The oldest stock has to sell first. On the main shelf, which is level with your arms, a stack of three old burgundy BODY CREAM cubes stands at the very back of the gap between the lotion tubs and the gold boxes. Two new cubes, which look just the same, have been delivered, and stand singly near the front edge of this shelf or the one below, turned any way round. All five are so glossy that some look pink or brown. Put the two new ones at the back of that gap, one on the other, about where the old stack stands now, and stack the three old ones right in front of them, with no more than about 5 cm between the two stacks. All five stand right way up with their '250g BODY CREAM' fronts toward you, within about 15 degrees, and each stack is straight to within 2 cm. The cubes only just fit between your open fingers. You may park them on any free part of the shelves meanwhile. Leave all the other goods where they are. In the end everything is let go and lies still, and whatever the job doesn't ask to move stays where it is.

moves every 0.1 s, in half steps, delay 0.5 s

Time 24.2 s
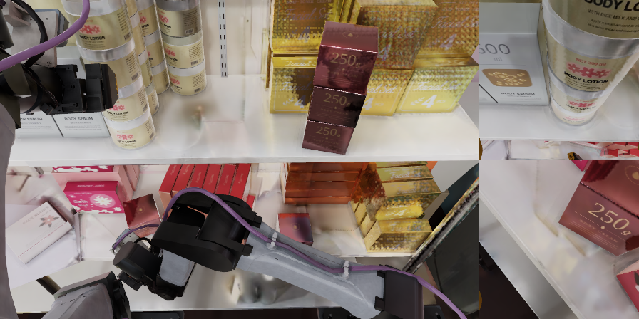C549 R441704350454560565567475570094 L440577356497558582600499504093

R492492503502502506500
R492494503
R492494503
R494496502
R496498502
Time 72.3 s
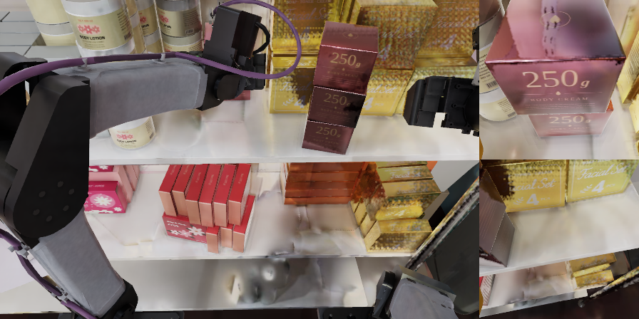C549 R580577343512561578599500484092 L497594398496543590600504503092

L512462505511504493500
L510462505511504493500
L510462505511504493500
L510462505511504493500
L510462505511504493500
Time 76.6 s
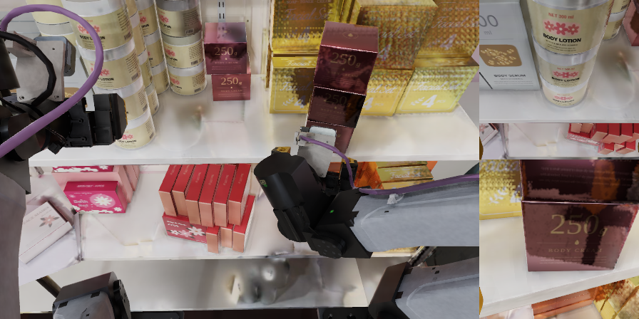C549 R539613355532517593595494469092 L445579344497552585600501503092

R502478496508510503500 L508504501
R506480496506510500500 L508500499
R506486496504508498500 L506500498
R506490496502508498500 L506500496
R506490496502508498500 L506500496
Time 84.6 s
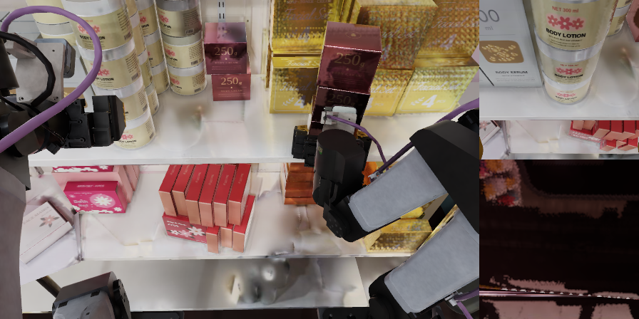C549 R550617375520513597598496481091 L445580345497554584600501503092

R382406500534494536490 L506500498
R384410500532496536490 L506500496
R388412501530498536490 L504500496
R388414501528498538490
R391410505528498538490 L502500496
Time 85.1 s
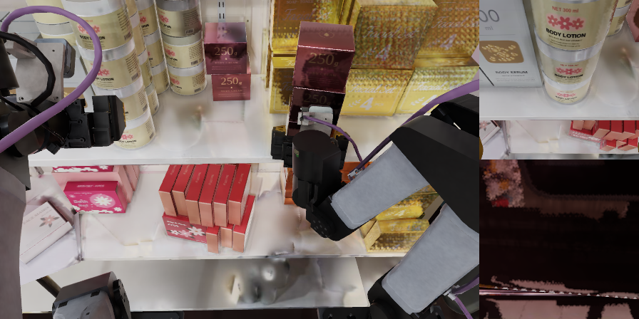C549 R534617375511513599599497489091 L445580345497554584600501503092

R393410511526496538490 L502500496
R417406541528498534490 L502500496
R439400566528498532490 L504500496
R468394586530500532490 L504500498
R489390600532502532490 L504500498
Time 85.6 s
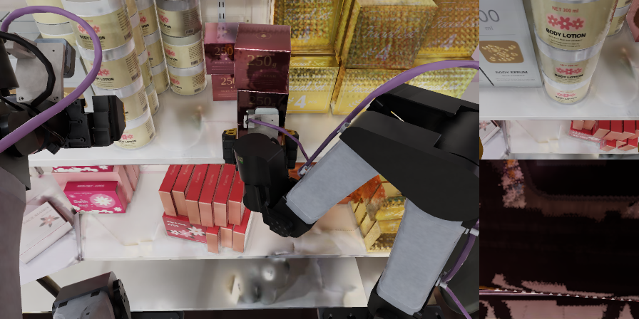C549 R512617374502513599600497498091 L445580345497554584600501503092

R503390582532504530490
R502388562534504532490
R496394534532500530490
R491400519528498528490
R490460505511494511490
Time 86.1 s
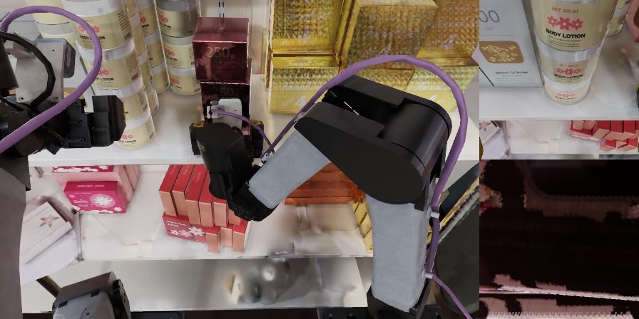C549 R497617383498512599600498502091 L445580345497554584600501503092

R492520499495492492490
R492518499495492492514
R492516499494492494500
R494516500494494494500
R494516500494494494500
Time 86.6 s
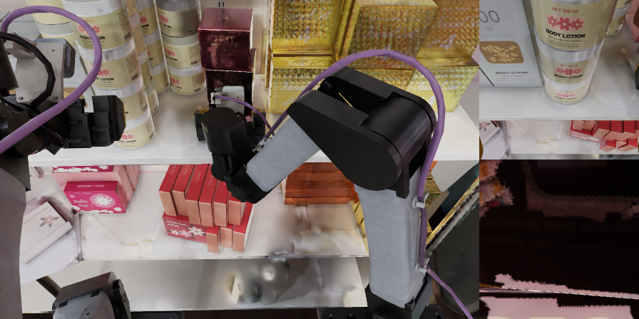C549 R499617391501512599600497499091 L445580344497554584600501503092

R494516500494494494500
R494516500494494494500
R504506476498498498500
R511494451500502502500
R517504427496504500500
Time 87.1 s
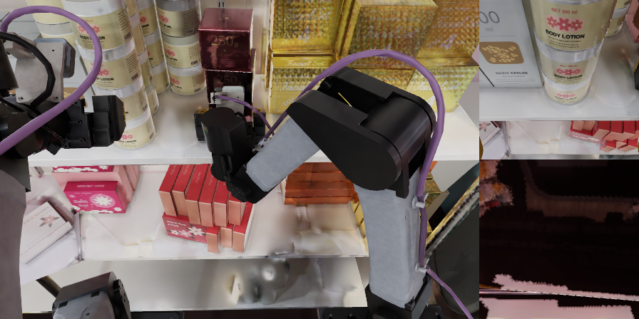C549 R499617391501512599600497499092 L445580344497554584600502503092

R520508409494504498500
R522506407484506495500
R526508414476506494500
R516486433478506501500
R513470453482508505500
R518472471490508505500
R515468485498508506500
R519490487500508500500
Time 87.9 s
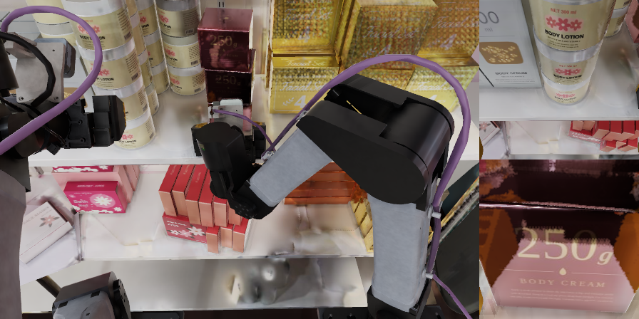C549 R498618380499516599600496501092 L445580344497554584600502502092

R517506489500510494500
R515504491502510494500
R515502491502508496500
R514502493502508496500
R514502493500508496500
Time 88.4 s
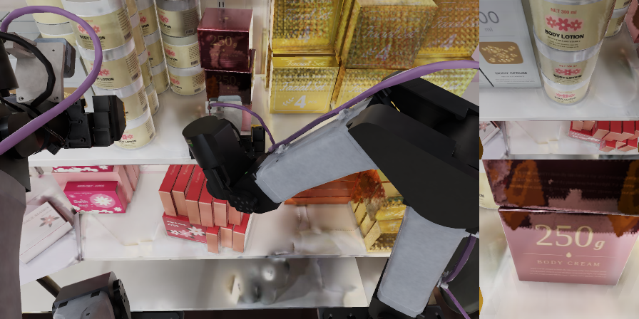C549 R497614374498525597600498502092 L445580344497554584600501503092

R514502493502508496500
R513502493502508496500
R513502493502508498500
R513502493502506498500
R513500493502506498500
R513502493502506498500
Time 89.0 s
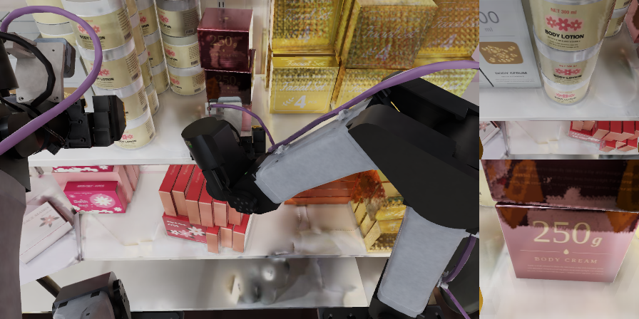C549 R498615373499525597600497502092 L445580344497554584600501503092

R513500493502506498500
R513500493502506498500
R513500493502506498500
R525514484491498491500
R540528475479492485500
R561526460464480476500
R576518447452468471500
R599492450446464474500
R611480451442460474500
R632482451441466480500
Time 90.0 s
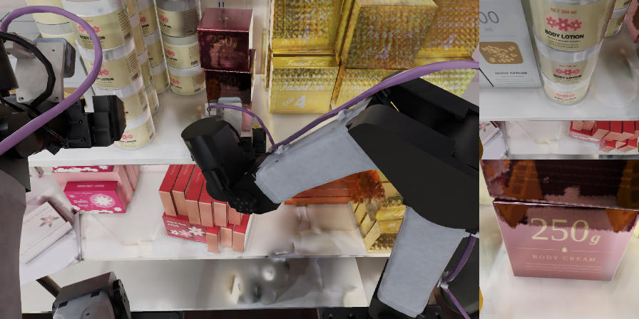C549 R498616373500527596600495502092 L445580344497554584600501503092

R640482447445472484500
R638472441454480495500
R633464435460486501500
R623456426469494508500
R615450421475500512500
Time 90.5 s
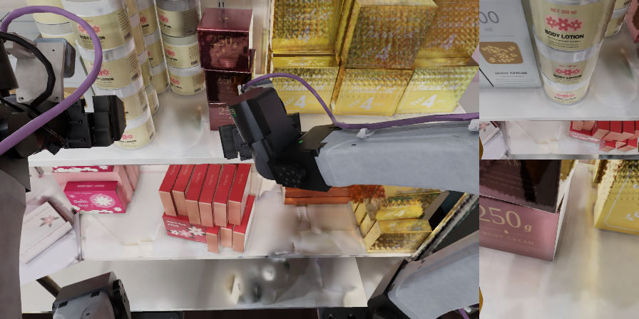C549 R515609369491548587598488517092 L445580344497554584600501503092

R608446413485506513500
R602444411491512513500
R592442410497516512500
R582440411501520512500
R561448420503518508500
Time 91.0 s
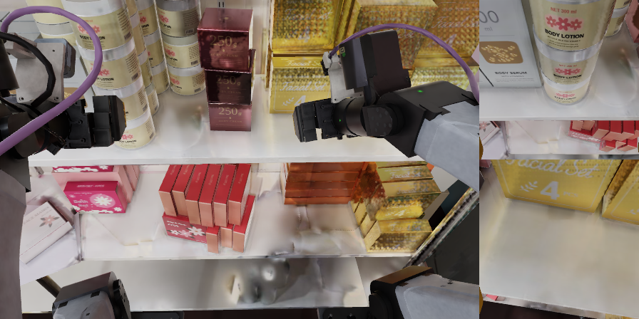C549 R550596362494565575599493514092 L445580344497554584600501503092

R545456429506516506500
R519470449506508504500
R509478462506504502500
R492484475
R487488479504496500500
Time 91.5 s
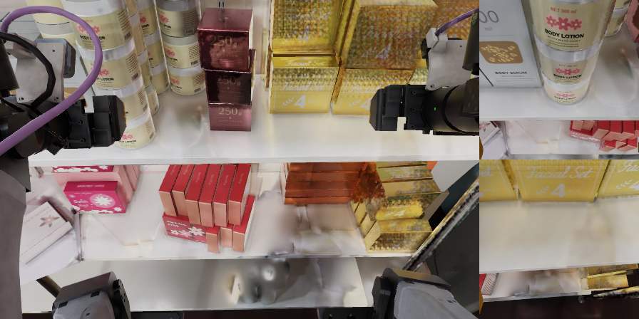C549 R574584350506565576600498493092 L445580344497554584600501503092

R488486497506494500500
R493486516508494503500
R495484516508494503500
R495484514510494501500
R493484510510496501500
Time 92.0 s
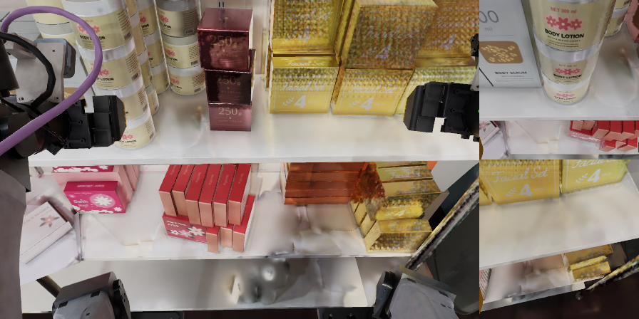C549 R581579342514564576598500482092 L445580344497554584600501503092

R491482507512496499500
R493482508512496499500
R495482508512496499500
R493482508512496499500
R493482508512496499500
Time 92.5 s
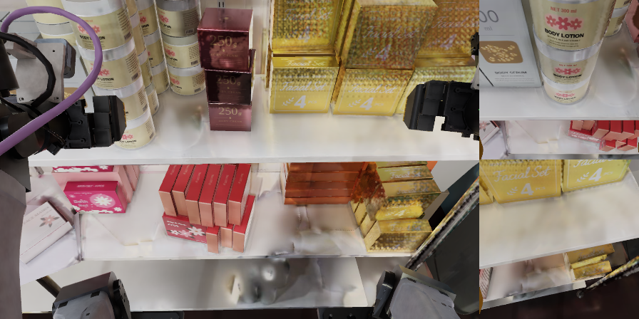C549 R581579342513565575598500483092 L445580344497554584600501503092

R493482508512496499500
R493482508512496499500
R495482508512496499500
R495482508512496499500
R493482508512496499500
R493482508512496499500
R493482508512496499500
R493482508512496499500
R493482508512496499500
R493482508512496499500
R495482508512496499500
R495482508512496499500
R496484506510496501500
R494486506508496501500
R494486506508496499500
R496486504508498499500
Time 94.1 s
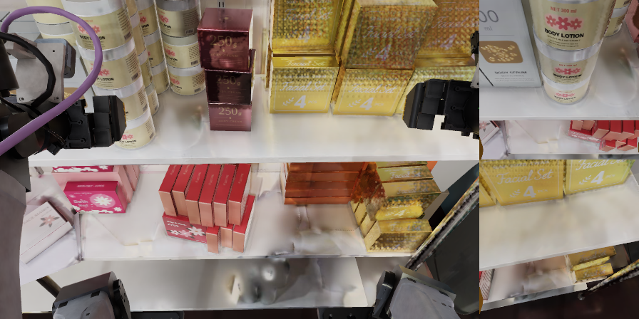C549 R581579343512564576599501483092 L445580344497554584600501503092

done
